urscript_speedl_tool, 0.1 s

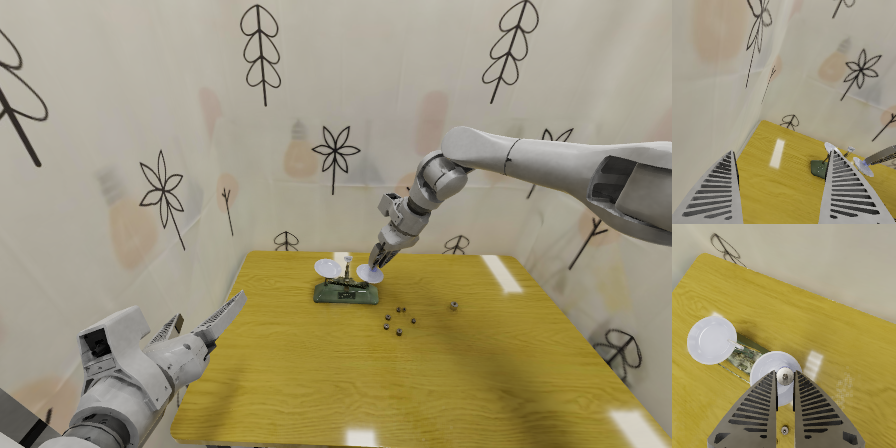R 117 524 601, -29 93 24, 88 16 45, 23. L -233 402 338, 0 34 94, 94 -33 12, 119. Base. Camera 643, 0 54 84, 100 0 0

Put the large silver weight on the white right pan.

speedl(in_tool([-0.009, -0.013, 0.020, 0.03, 0.01, 0.01]), a=5) # right
rq_move(220) # right
speedl(in_tool([0.000, 0.000, 0.000, 0.00, 0.00, 0.00]), a=5) # left
rq_move(2) # left
set_base([0.000, 0.000, 0.00])
